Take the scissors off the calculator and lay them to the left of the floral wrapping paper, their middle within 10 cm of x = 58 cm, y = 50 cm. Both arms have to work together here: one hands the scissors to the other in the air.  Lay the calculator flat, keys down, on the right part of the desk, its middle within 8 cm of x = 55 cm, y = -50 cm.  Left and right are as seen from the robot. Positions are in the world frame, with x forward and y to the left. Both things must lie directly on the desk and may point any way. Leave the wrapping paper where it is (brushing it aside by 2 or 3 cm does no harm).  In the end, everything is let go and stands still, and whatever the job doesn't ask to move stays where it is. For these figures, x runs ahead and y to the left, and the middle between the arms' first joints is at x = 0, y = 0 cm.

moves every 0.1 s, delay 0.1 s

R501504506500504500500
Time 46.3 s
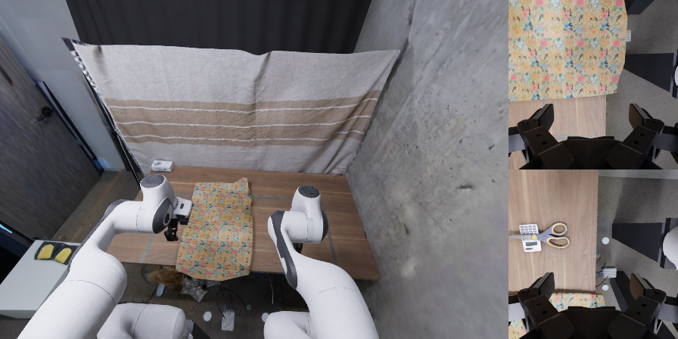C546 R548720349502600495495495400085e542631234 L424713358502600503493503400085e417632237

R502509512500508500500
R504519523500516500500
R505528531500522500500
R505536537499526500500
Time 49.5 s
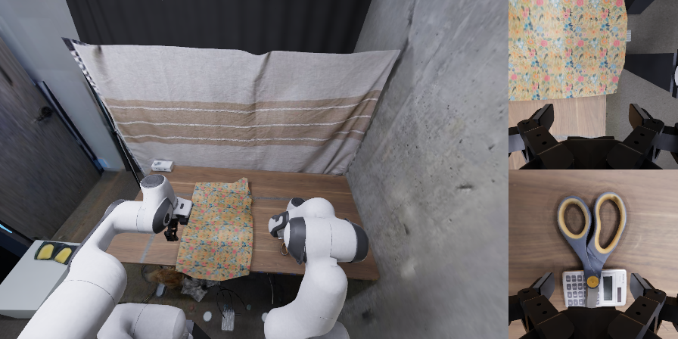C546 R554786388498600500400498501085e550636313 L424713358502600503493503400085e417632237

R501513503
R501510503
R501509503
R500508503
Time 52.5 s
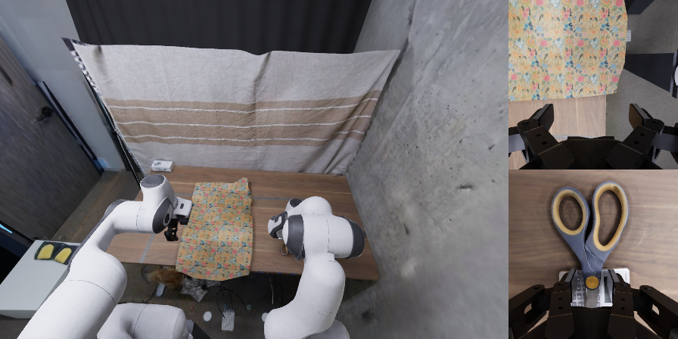C546 R554789390499600500400499503026e550638316 L424713358502600503493503400085e417632237

R500499498499500500474
R500500498499500500477
R500500499500500500477
R500500500500500500477
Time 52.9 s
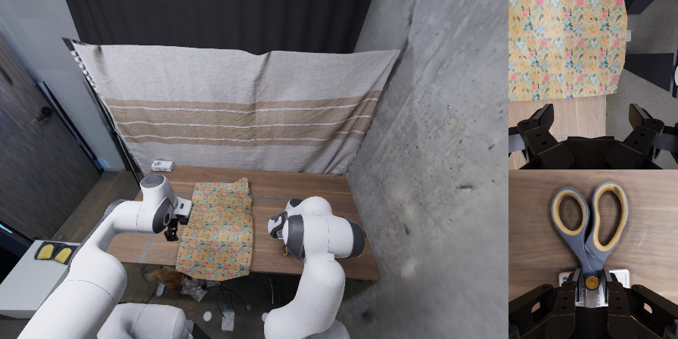C546 R554789389499600499400499503023e550638316 L424713358502600503493503400085e417632237

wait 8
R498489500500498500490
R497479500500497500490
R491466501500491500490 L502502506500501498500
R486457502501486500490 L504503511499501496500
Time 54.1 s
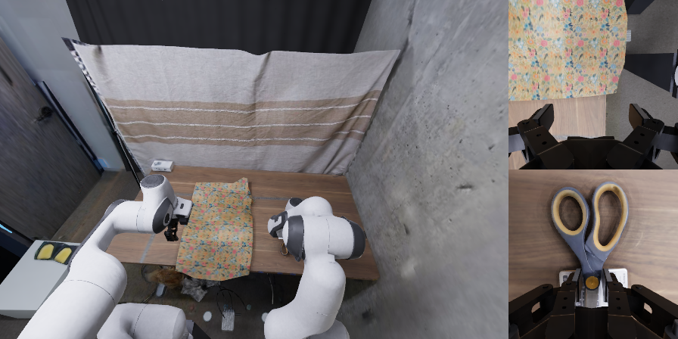C546 R553787389500600498400500502023e549637314 L424713358502600503493503400085e417632238

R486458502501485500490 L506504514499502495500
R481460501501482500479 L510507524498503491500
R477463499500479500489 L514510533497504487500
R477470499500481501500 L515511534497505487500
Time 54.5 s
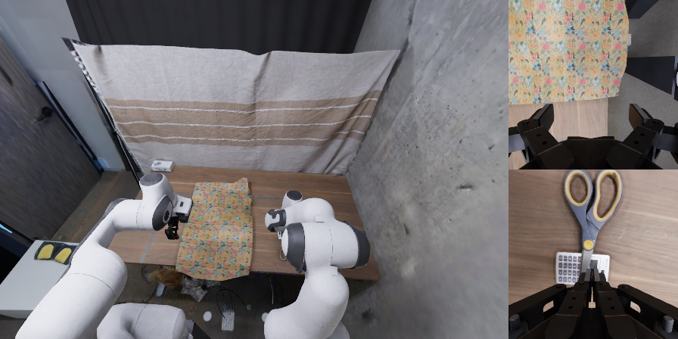C546 R548773391500600499401500486001e547632306 L426714362508600502492503400085e417630242

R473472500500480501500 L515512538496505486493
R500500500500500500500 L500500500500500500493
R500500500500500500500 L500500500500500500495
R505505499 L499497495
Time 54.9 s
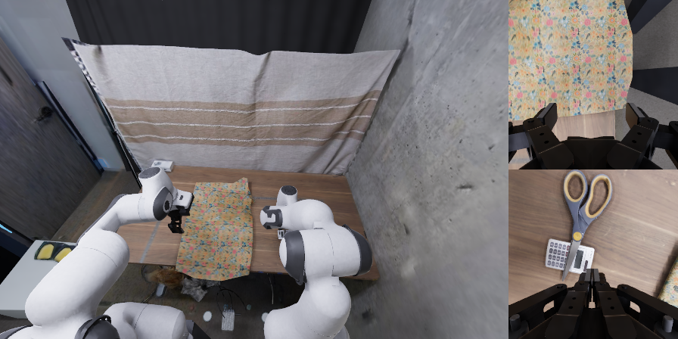C546 R543767391501600500403501477001e545629301 L428716367515599499490501401078e415627250

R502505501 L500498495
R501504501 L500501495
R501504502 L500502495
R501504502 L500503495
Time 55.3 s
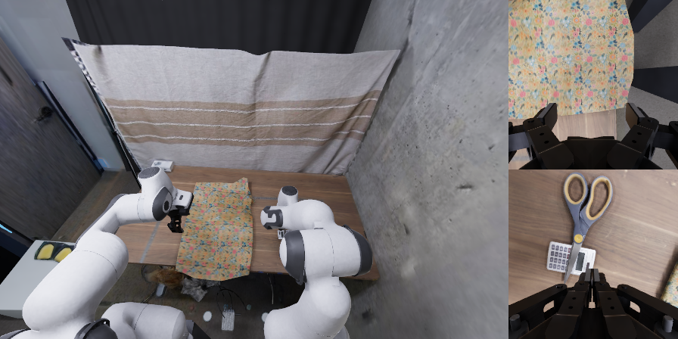C546 R543767391501600499403501478001e545629301 L427715367515599500490502401078e415627249

R501504502 L500503495
R504511498500503500540 L500503495
R507517495500506501540 L500502496
R512529491500509501540 L500501497
R515539489501510501540
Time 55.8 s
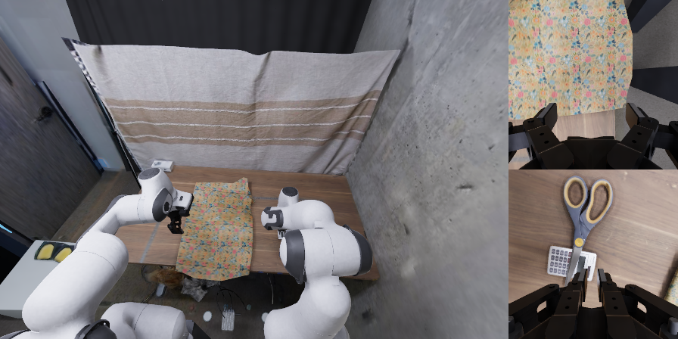C546 R544769389501600498402500480018e546630302 L428716366515599500490501401078e415627249

R514539490501509501540
R513538491502509501540
R511533494502508501540
R509529496502507500537
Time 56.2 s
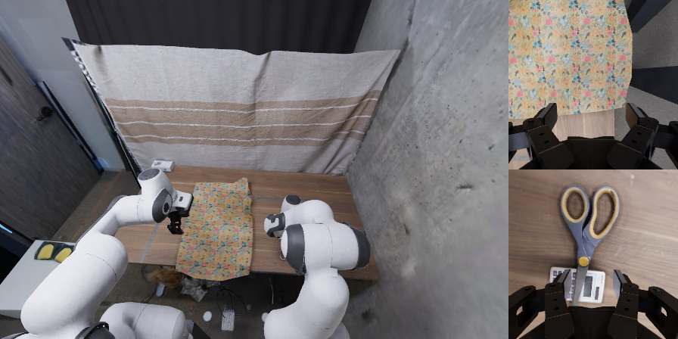C546 R548779385500600497401500488052e547632307 L427715366515599500490502400078e415627248

R508524497502506500528
R506521499502505500520
R504516501502504500511
R503514502502504500500
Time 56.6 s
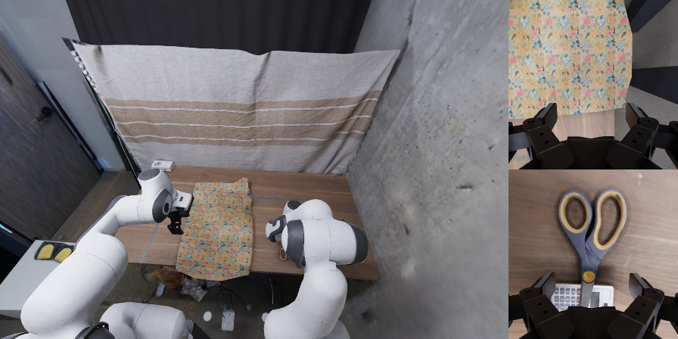C546 R551786382500600497400500493084e548634311 L428715366515599500490502400078e415627248

R503512502502505500500
R503512502502506500500
R503513502502506500500
R503514502502506500500
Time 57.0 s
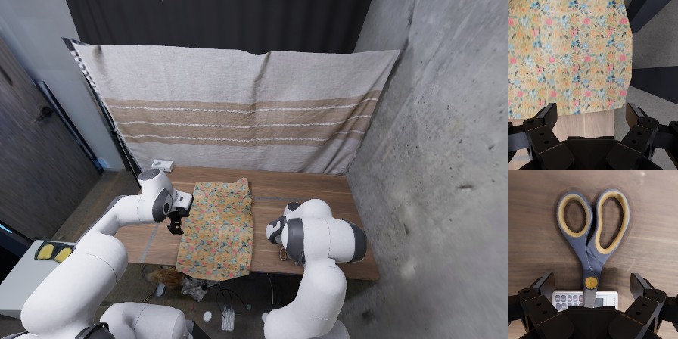C546 R552788382500600497400500497085e548635312 L428715366515599500490502400078e415627248

R502512502502505501500
R501509503502503501500
R500506504502502500500
R500504504503502500500
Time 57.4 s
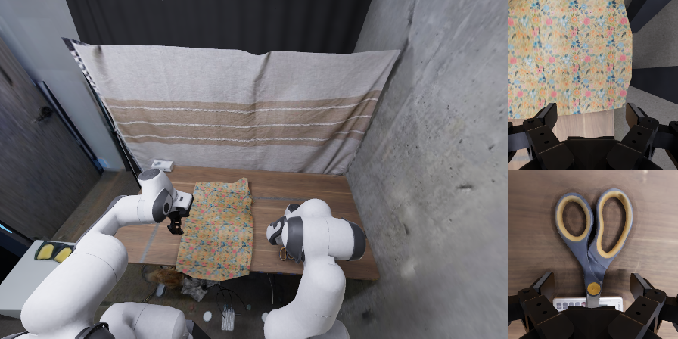C546 R552791381500600497400500500085e549637314 L428715366515599500490502400078e415627248

R500504504503502500500
R500504504502502500500
R499504503
R499503502
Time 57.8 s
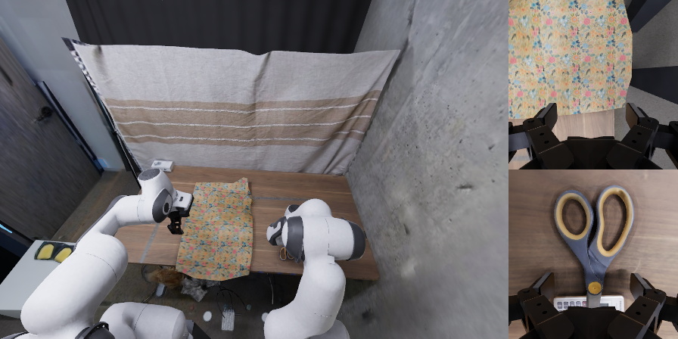C546 R552791382500600499400500501085e549637314 L428715366515599500490502400078e415627248

R499502502
hold
hold
hold
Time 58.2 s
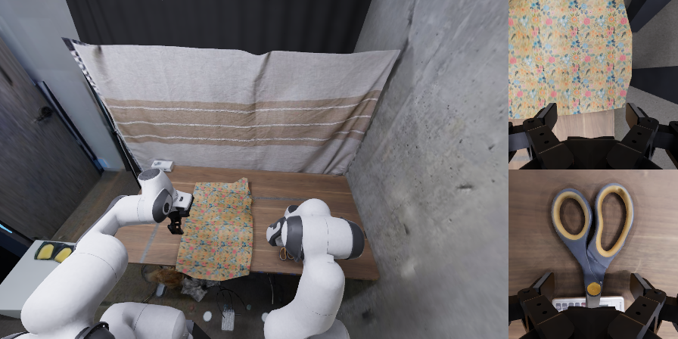C546 R552792382500600499400500502085e549637315 L428716366515599500490501400078e415627248

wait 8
R499499500
R499498500
R499498501
R499497501
R499497500500500500460
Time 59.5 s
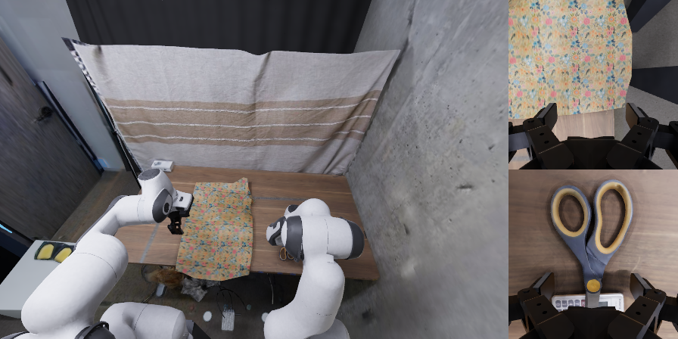C546 R552791383500600500400500502085e549637315 L427716366515599500490501400078e415627248

R499498499500500500460
R499498499499500500460
R500498499499500500460
R500498499499500500460
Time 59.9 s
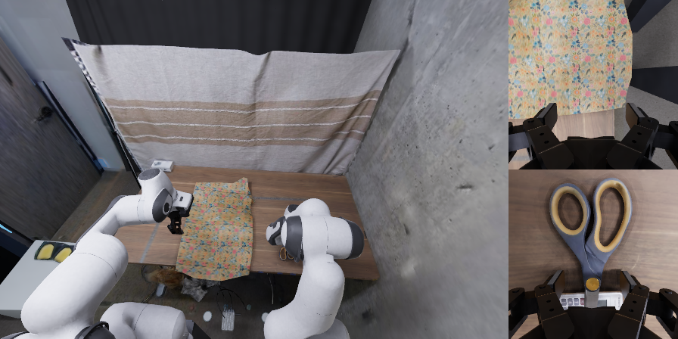C546 R552791383500600500400500502058e548637315 L427715366515599500490502400078e415627248

R500498498499500500460
R500498498499500500460
R500498498499500500464
R499499498500500501474
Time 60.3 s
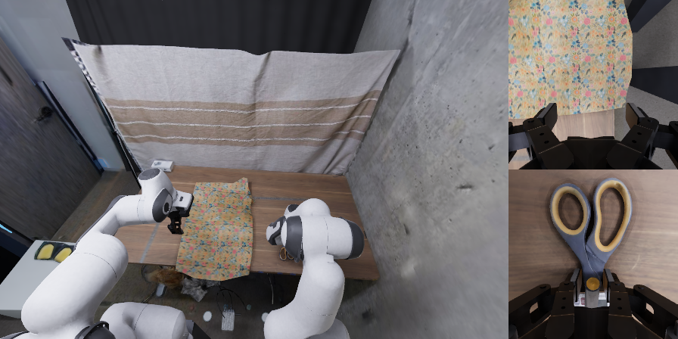C546 R552791383500600499400500502024e548637315 L427715366515599500490501400078e415627248

R499499498500500501477
R499499498500500500477
R499499498500499500477
R499499498
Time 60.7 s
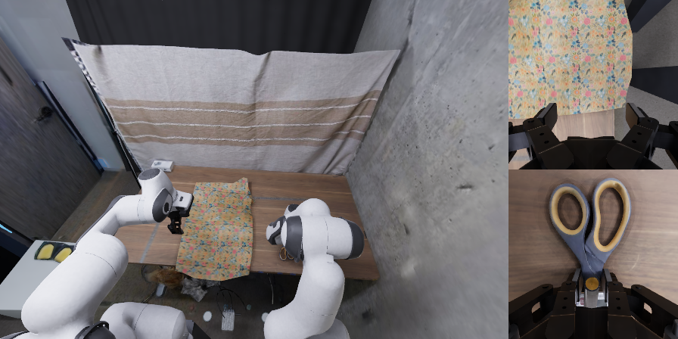C546 R552791383500600499400500503023e548637315 L427715366515599500490501400078e415627248

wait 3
R501499499
R501499499
R501499499
R501499499
R501499499
hold
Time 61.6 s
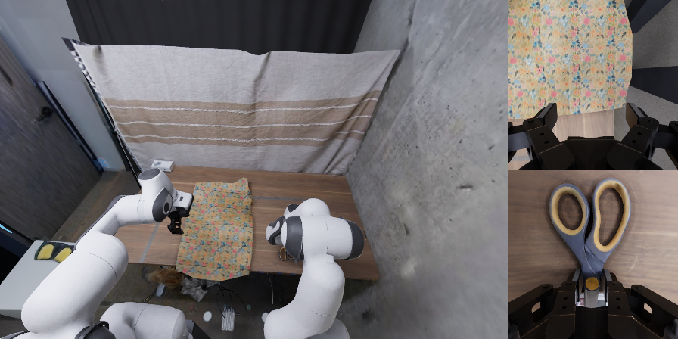C546 R551791383499600499400500502023e548637315 L427715366515599500490501400078e415627248

hold
hold
R502499501
hold
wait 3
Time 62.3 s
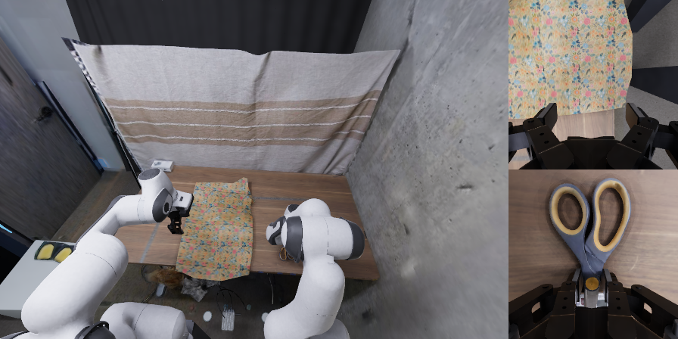C546 R552791383500600499400500502023e548636314 L428715366515599500490501400078e415627248

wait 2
R498490501500499500490
R497480501500497500490
R491467502500492500490 L502501505500501498500
R487457503500487500490 L504502509499501496500
R486459502500487500490 L504503511499501496500
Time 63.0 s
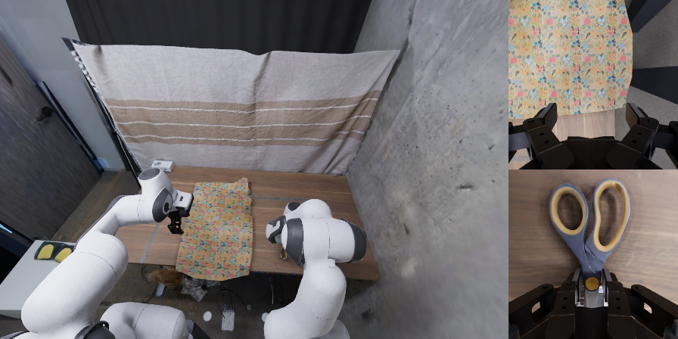C546 R550784384500600499400500495023e548634310 L428716367515599500490502400078e415627250

R481459503500484500490 L508506519498503492500
R476461503500482500490 L513508526498504489500
R477468503500484501490 L514508526497504488500
R472470505500483501490 L514509529497504488500
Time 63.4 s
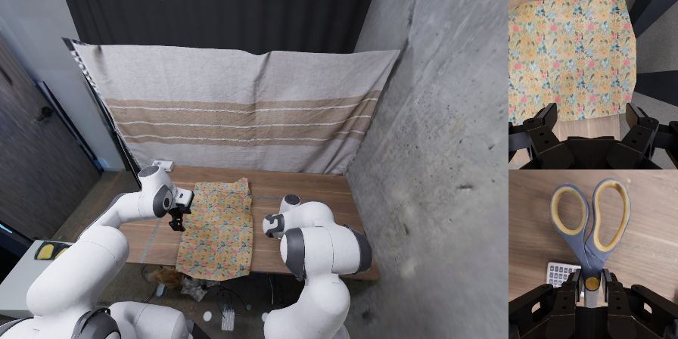C546 R544772385500600499402500478023e545630301 L429717372522598498488501401078e414625256

R468471507500482501490 L515510531497504487500
R468476508499484501490 L514508529498504488500
R463476510499483501490 L515509530497504488495
R459476512499481502490 L516509532497505487495
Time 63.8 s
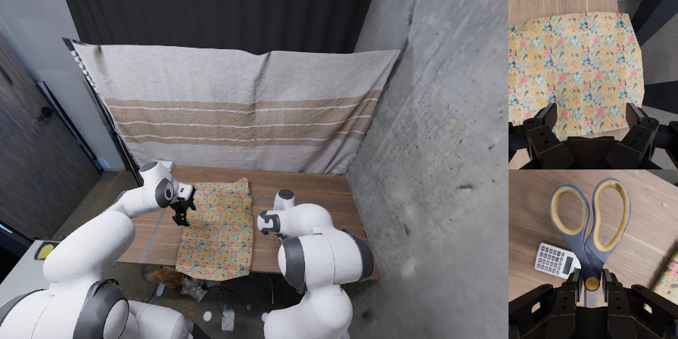C546 R537765386501600500408501461023e543627296 L433720379531595495485499401077e414624268

R462480512499483502490 L516507529498504488500
R459480513499483502490 L517508529497505487500
R456481514499482502490 L518508528497505487500
R459484513499484502490 L517506524496505487500
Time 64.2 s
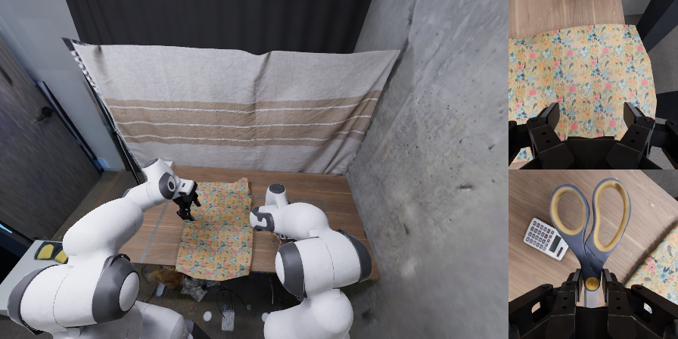C546 R526758389502600500417501444023e541627294 L437724388541591493483500402073e415623280

R456485514499483502490 L518507524496505487500
R454486514499482502490 L519507525496506486500
R458488514499484502490 L518506523496505487500
R455490515498483502490 L519507523496506486494
